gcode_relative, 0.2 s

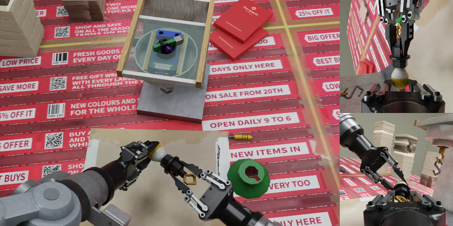R 414 -22 128, 75 65 -10, 66 -72 22, 30. L 465 23 118, 59 -56 -58, -43 39 -81, 36. Camera 126 24 840, 51 -6 -86, -11 -99 0

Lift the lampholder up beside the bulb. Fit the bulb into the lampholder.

T1 G91 G1 X-0.1 Y0.9 Z1.9 A0.2 B-0.2 C0.1 S26.2
T2 G91 G1 X0.0 Y0.0 Z0.0 A0.0 B0.0 C0.0 S20.2
